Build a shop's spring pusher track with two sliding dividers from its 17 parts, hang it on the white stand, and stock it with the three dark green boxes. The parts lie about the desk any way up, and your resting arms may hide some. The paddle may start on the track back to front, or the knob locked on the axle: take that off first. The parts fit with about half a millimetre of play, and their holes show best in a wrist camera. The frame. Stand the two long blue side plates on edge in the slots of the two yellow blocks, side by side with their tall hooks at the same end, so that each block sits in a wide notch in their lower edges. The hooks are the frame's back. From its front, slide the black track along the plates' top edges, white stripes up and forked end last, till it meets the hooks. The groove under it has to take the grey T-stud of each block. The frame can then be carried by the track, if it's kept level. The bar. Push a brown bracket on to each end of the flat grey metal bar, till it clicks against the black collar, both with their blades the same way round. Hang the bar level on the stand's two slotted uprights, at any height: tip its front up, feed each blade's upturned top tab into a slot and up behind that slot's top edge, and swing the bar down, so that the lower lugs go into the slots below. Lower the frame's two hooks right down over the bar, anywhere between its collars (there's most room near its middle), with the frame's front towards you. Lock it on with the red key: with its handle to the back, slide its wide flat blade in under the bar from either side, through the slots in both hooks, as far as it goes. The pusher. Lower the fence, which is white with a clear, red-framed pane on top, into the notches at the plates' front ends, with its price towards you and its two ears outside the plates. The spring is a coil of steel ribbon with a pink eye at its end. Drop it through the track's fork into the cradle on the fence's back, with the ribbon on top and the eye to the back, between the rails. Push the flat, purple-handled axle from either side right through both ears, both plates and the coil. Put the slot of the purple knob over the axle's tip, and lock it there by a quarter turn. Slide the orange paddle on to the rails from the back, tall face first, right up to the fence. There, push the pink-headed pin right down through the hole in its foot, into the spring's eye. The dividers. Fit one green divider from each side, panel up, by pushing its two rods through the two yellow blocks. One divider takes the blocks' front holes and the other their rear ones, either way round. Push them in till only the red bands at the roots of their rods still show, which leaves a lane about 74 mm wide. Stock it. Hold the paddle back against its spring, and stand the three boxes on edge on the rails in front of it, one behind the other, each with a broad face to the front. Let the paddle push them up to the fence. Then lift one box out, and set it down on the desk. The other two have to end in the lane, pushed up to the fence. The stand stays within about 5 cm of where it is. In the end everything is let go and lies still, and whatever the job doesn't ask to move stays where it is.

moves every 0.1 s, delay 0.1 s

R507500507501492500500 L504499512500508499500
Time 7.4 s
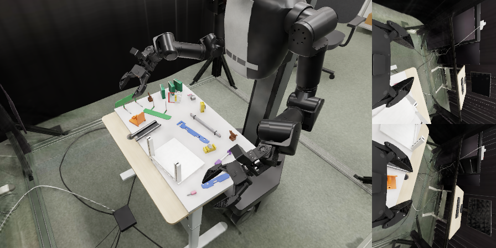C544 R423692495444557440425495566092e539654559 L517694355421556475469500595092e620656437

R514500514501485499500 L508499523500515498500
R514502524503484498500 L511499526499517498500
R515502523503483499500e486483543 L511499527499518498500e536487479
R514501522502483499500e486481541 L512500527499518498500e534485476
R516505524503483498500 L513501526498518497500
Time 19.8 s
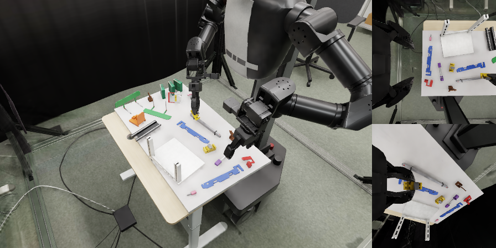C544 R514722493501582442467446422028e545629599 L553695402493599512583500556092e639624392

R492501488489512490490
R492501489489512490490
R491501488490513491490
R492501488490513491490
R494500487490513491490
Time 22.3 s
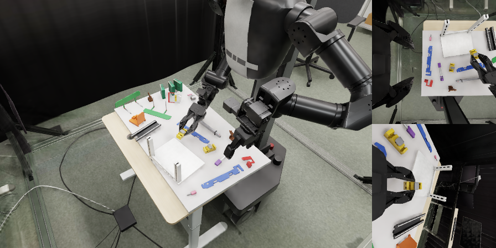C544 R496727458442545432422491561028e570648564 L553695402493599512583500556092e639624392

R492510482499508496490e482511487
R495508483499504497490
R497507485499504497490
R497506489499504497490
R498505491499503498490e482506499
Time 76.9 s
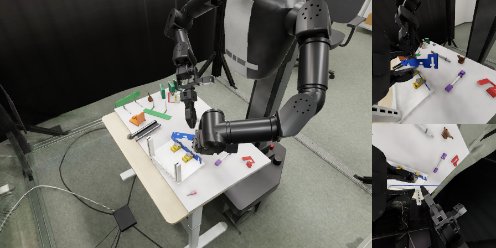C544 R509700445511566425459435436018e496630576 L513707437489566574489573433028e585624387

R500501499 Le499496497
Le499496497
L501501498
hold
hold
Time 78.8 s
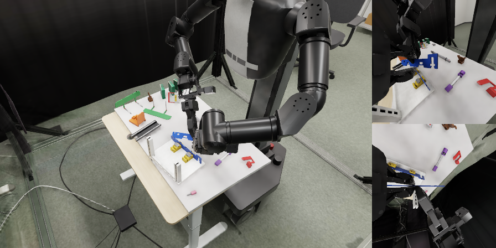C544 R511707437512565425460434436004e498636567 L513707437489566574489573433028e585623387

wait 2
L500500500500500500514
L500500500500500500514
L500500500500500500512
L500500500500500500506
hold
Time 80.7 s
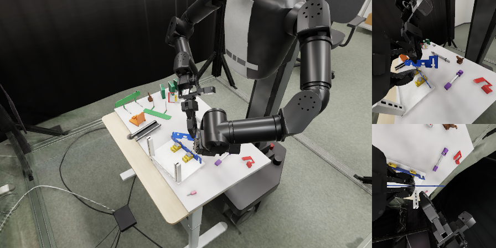C544 R511708437511565425460434436004e498636567 L514702432489566574489573433041e587620384

L500499498
hold
hold
R495507499506503496497 L510495490499495495500
R489515499513507493497 L520489480499489490500
R488508498508505497497 L513492483499491494500
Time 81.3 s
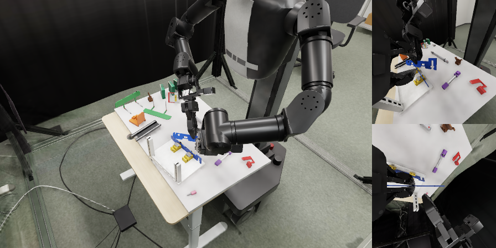C544 R510710438512570430455441433004e498637565 L517701430489567573496573432041e588619383

R489508497508505497497 L509495487499491494500
R487516501514507494497 L512494490499488490500e512494494
R484515497515508494497 L510496486499485489500e514492493
R482515497515508494497 L510500485498484488500
R483516497515508494497 L509502489498484488500
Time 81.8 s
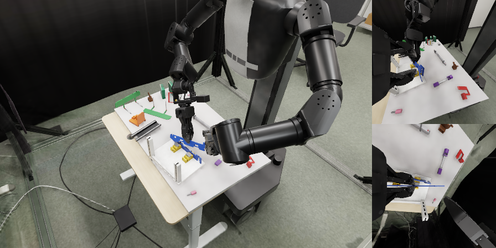C544 R505717438513583446443462427004e497640555 L523697424485571569523570433041e596617380

R482516498515508495497 L509504491499485488500
R483516498516508495497 L509504492499485488500
R484517499517507496497 L509504492499485489500
R485517498516507496497 L511503493499485489500
R484517499516507496497 L511503494499485489500
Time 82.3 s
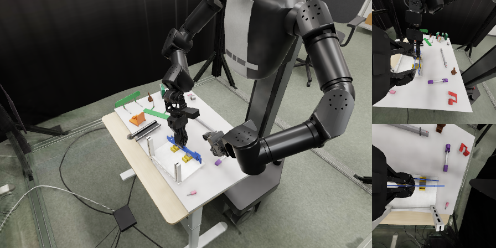C544 R498726437516594471430489429004e496640537 L526697419480575563555561443041e605615378

R489510500510505498497 L510502495499485489500
R494502500503502500497 L510502495500485490500
R499502502 L510502496500484490500
R499502503 L510502495500484490500
R499501502 L510501496501485491500
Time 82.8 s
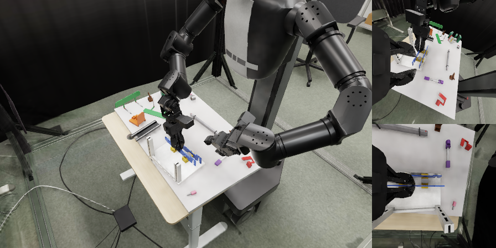C544 R494730437517597480427499432004e496639527 L529698415477580555581547466041e617611377

L510501495500484491500
L510501495500484491500
L510500497501484491500
L509501495501484491500
L509500496501484492500
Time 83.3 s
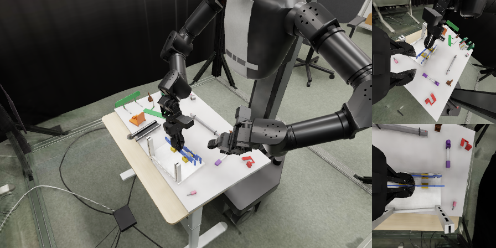C544 R494730437517597480427499432004e496639527 L533698412474584548594533494041e626605377

L509500495501483492500
L508500496501483493500
L507500495501484493500
L507499495501484493500
L506499494501483494500
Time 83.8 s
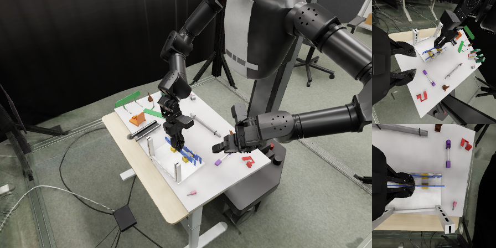C544 R494730437517597480427499432004e496639527 L537699409472587541595519525041e632601377

L507499495501483495500
L507499495502483494500
L507499495502483494500
L506500493501482495500
L508500493501482495500
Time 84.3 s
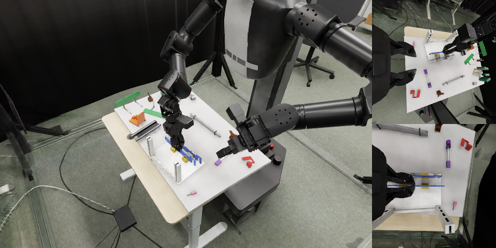C544 R494730437517597481427499432004e496639527 L541699405468589533583509555041e635597378

L511502491502483495500
Re496496499 L512503488502484496500
Re495496499 L509503490500490497500
L508503492500494498500
L507503494501494499500
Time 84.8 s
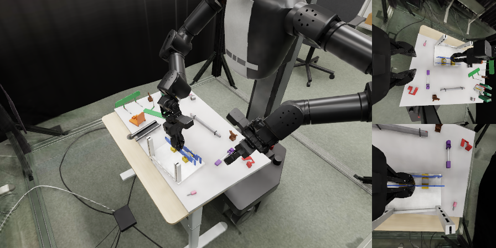C544 R494730437517597481427500432004e495638527 L545700401467590528568502573041e637594378

L508504491501494499500
L507504492500495499500
L507504493500496499500
L507503495501496498500
L506503494501496498500
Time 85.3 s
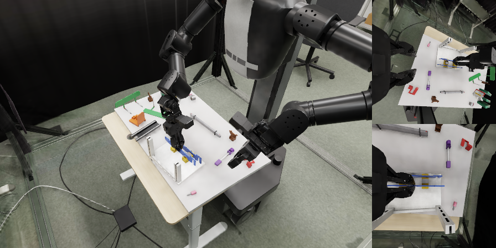C544 R494730437517597481427499432004e495638527 L549701398466590526562500579041e639592378

L505503494500496499500
L504503495
L503502498
hold
hold
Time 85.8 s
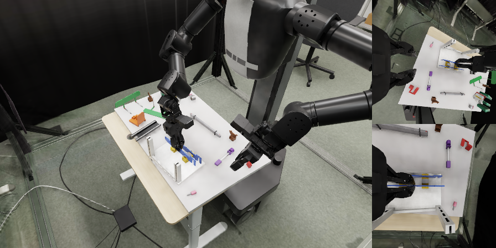C544 R494730437517597480427499432004e495638527 L550702396466591525559500581041e639591379

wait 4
R500502500
R500503500
R500505501
R501505500
R502505500
R503504500
R503504500
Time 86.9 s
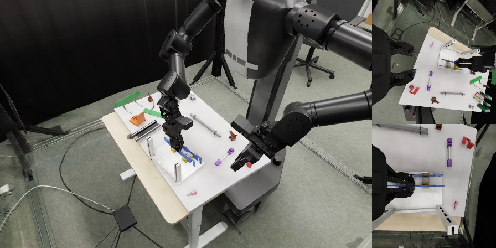C544 R493731437517597480426499432004e496638526 L550702396466591525559500581041e639591379

R502504500
R502504500
R502504500
R502504500
R501505501
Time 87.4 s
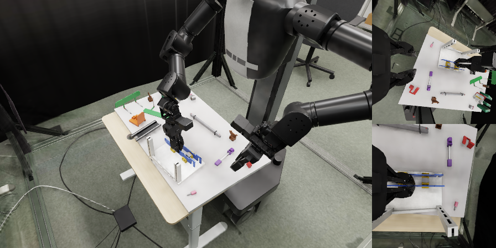C544 R494732437517597480427499432004e496638526 L550702396466591525559500581041e639591379

R501505502
R501505502
R501504503
R502504503
R502504503
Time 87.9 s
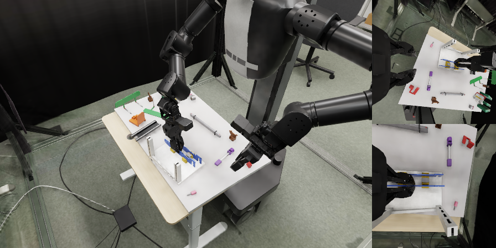C544 R494732436517596480427499432004e496638526 L550702396466591525559500581041e639591379

R502504503
R502504503
R502504503
R502504503
R502504503
R502504503
R502504503
R502504503
R502501503
R502499503
R502496503
R501494501
R501494500
R500494500
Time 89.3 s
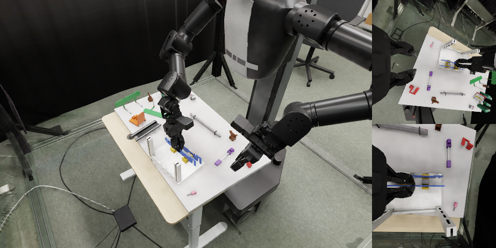C544 R495731437517597480427500432004e496638527 L550702396466591525559500581041e639591379

R500496500
hold
hold
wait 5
R499500499501500500497
R498501499502499501497
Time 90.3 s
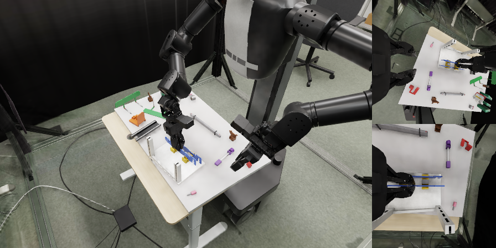C544 R494730437517597481427500432004e495638526 L550702396466591525559500581041e639591379

R499502498
R500503498501499501497
R500504499
R501505499
R502504499
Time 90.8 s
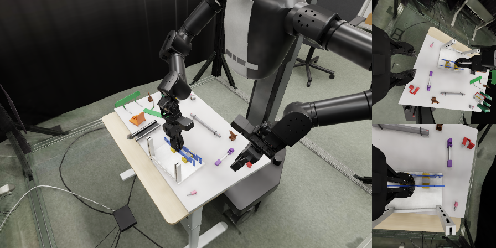C544 R493731437516597483427500431004e495638524 L550702396466591525559500581041e639591379

R502504500
R503504500
R503504500
R502504499
R502504500
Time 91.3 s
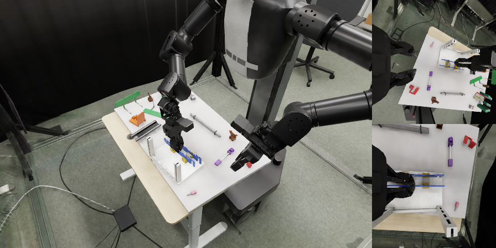C544 R493732436516597483427500431004e496638524 L550702396466591525559500581041e639591379

R502504500
R503505500
R503504500
R502504501e498498498
R502504502
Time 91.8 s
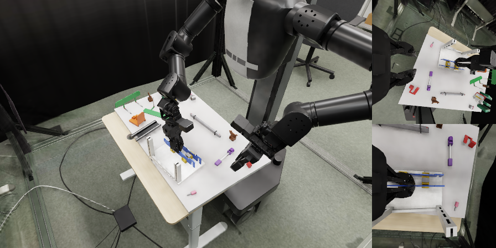C544 R493732435516597482427499431004e496638524 L550702396466591525559500581041e639591379

R502504503
R502504503
R502504504
R502504504
R502504504
R502504504
R502504504
R502504503
R502504503
R502504503
R502501503
R502498503
R502496503
R501493500
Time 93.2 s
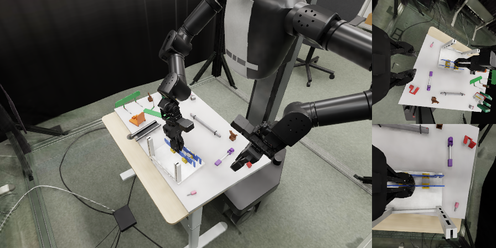C544 R494732437516597483427500431004e495637524 L550702396466591525559500581041e639591379

R501493500499501499497
R502494500497501498497
R501496500
R501498499
R501498497
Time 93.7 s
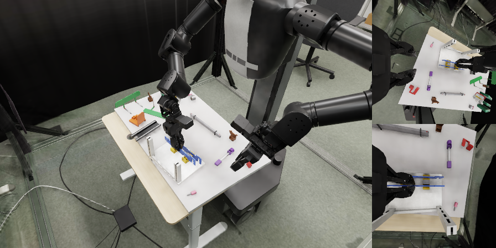C544 R494730438517597481427500432004e494637526 L550702396466591525559500581041e639591379

R501498497
R501499498
R501499498
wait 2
R500500498501500501497
R500500497
R499501498501500501497
R498503499502500501497
R499505500
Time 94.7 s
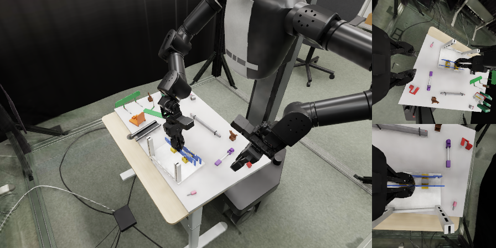C544 R494730436517597482427500432004e495637525 L550702396466591525559500581041e639591379

R499505500
R499504501
R500503500
R501504500
R501504501
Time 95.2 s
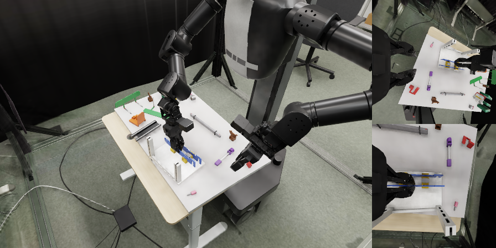C544 R494732436516597483427500432004e495637523 L550702396466591525559500581041e639591379

R501504501
R501504500
R501504500
R501504501
R500502501
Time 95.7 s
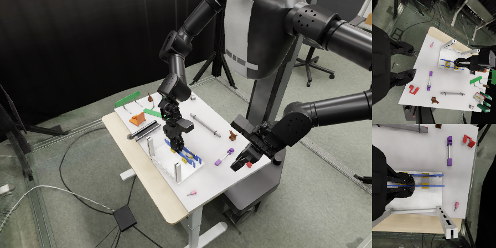C544 R494733436516597483427500432004e496637523 L550702396466591525559500581041e639591379

hold
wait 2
R500504500
R500507500
R501507500
R501504501
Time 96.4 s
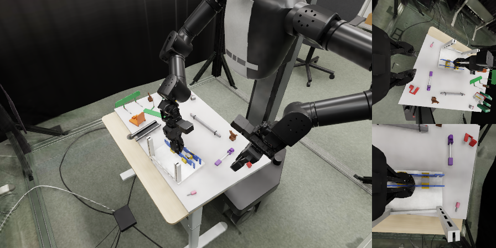C544 R494735436516597483427500432004e496638523 L550702396466591525559500581041e639591379

R501502501
R501501500
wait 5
R501501501500500500514
R501501501500500500514
R501501501500500500511
R500500500500500500505
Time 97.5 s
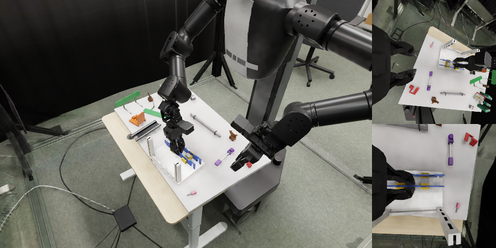C544 R494736436516597483427500432014e496638523 L550702396466591525559500581041e639591379

hold
hold
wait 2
R497486503
R494473506
R484472511499495502500
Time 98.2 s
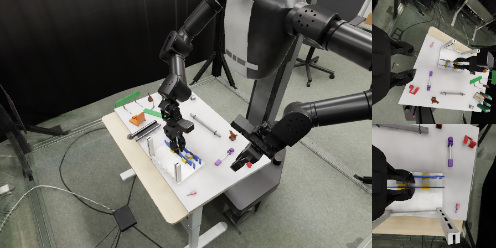C544 R494731438517597484427501432017e494636525 L550702396466591525559500581041e639591379

R477478517498490504500
R476485519499491504500
R478490519500488504500
R478492519500483504500
R477496519500483505500
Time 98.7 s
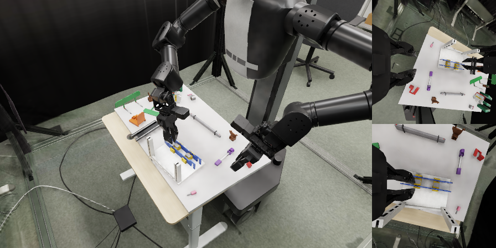C544 R485724446515598485442496419017e487631534 L550702396466591525559500581041e639591379

R479498516500483505500
R483499515500482505500
R482500515500483505500
R482500515500483505500
R482500514500483505500
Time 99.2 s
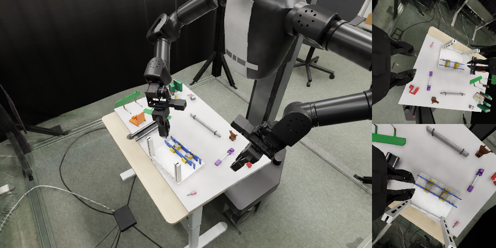C544 R476723454511599489475492403017e481624539 L550702396466591525559500581041e639591379

R482499513500483504500
R482499513501483504500
R481500514501483504500
R482500513501483504500
R481500514501483504500
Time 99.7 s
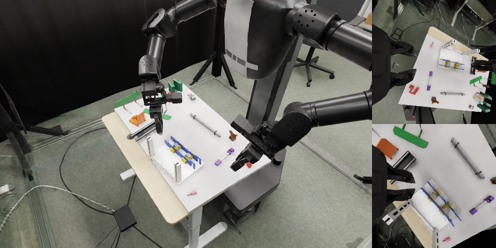C544 R469723461508599493509492401017e478619539 L550702396466591525559500581041e639591379

R482499513500482504500e497494498
R482499513501483504540e497494496
R484499511501484503540
R482500511501482503539
R482501513501482503521
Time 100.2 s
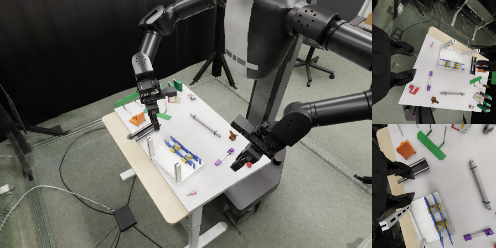C544 R462724468505600496542494409056e476615536 L550702396466591525559500581041e639591379

R478507516501483503509
R479512517501484503500
R484509512502490503500
R489508509501494501500
R490509507500494501500
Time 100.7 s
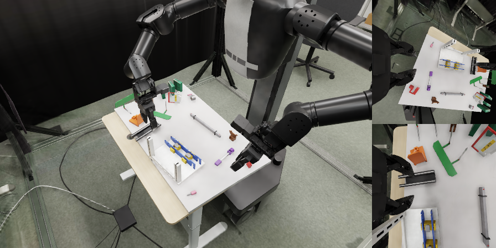C544 R454728474502600498561497421065e475613531 L550702396466591525559500581041e639591379

R489509509501495501500
R493507506501495501500
R493505504501496501500
R495504504500497500500
R494504504500497501500
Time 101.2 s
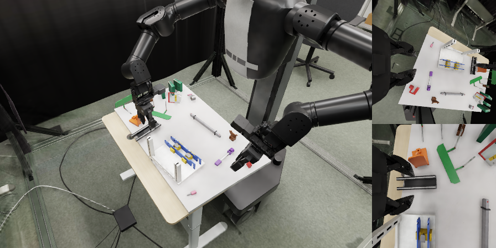C544 R450732477502600499568498427065e476613527 L550702396466591525559500581041e639591379

R494504505
R495504503501497500500
R496503502
R497501501e501501501
hold
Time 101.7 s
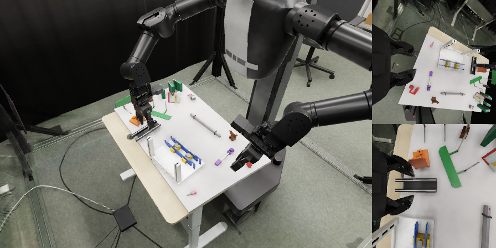C544 R448734479501600500571500430065e477613525 L550702396466591525559500581041e639591379

hold
hold
hold
R500509501
R500518501
R502520500
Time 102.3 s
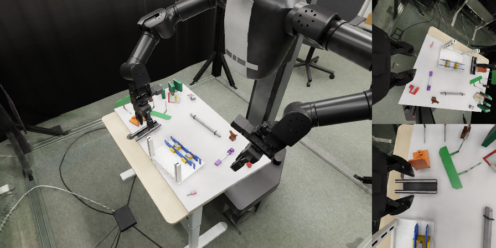C544 R448736479501600500571499430065e477614524 L550702396466591525559500581041e639591379

R502518500
R500510500500500501460
R500504500500500501460
R500500499499500500460
R500500499499500500460
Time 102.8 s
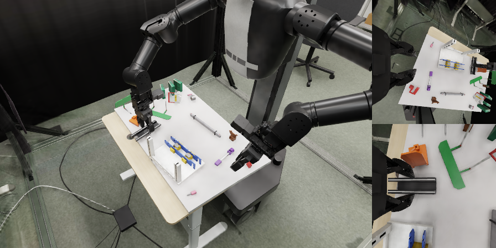C544 R448742480501600500571499430056e480618520 L550702396466591525559500581041e639591379

R500500499500500500460
R500500499500500500460
R501494499
R501488499
R499479497
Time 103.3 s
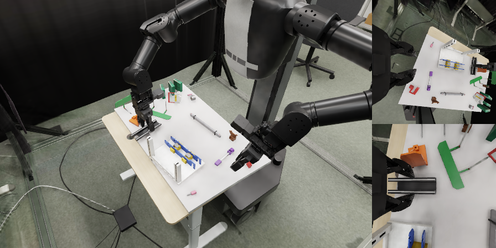C544 R448741480501600500571500429056e479617522 L550702396466591525559500581041e639591379

R499472496
R499481496
R499493495
R501499497
R501500498
